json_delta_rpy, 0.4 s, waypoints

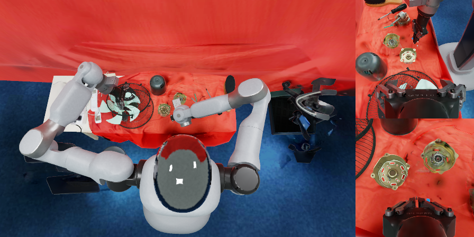R 381 35 11, 27 11 -96, 36 -93 -1, 8. L 389 271 208, -4 -47 -88, -100 9 0, 100. Camera -33 10 1287, 30 1 -95, 5 -100 0

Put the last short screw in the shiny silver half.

{"right": {"position": {"x": 2.0, "y": 5.3, "z": 16.8}, "rotation": {"roll": -0.3, "pitch": 0.0, "yaw": 0.5}, "grip": 0.00}, "left": {"position": {"x": 0.4, "y": -0.1, "z": 0.3}, "rotation": {"roll": 0.0, "pitch": -0.1, "yaw": 0.1}, "grip": 0.99}}
